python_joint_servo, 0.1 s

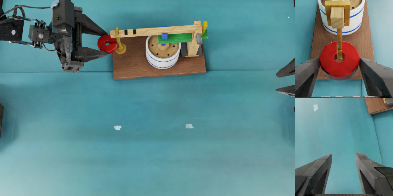R joints -26 -57 57 12 54 -20, 54 -271 209, 10 60 -79, 99 -17 0, 25. L joints 44 5 52 64 -39 -35, 189 113 100, 7 -86 -50, -100 -8 1, 48. Camera -157 4 837, 27 0 -96, 0 -100 0
right.servo_j([-0.446, -0.990, 0.990, 0.216, 0.951, -0.344])
right.gripper.move(0.025)
left.servo_j([0.762, 0.081, 0.908, 1.111, -0.676, -0.617])
left.gripper.move(0.048)

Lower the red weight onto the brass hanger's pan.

right.gripper.move(0.026)
left.servo_j([0.754, 0.093, 0.897, 1.106, -0.675, -0.610])
left.gripper.move(0.004)
